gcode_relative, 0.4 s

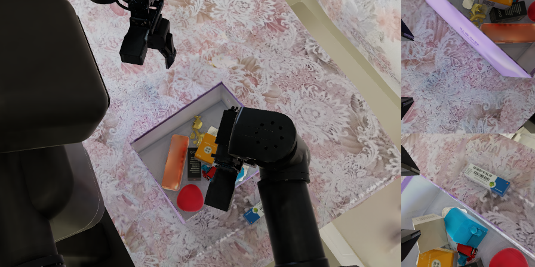R 359 -55 168, 29 1 -96, -70 68 -20, 69. L 246 258 181, -10 -14 -98, -82 57 0, 70. Camera 173 -221 955, 13 31 -94, 92 -39 0

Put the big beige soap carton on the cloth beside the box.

T1 G91 G1 X-12.8 Y46.3 Z-28.5 A-1.1 B-3.3 C7.1 S71.6
T2 G91 G1 X0.0 Y0.0 Z0.0 A0.0 B0.0 C0.0 S70.1
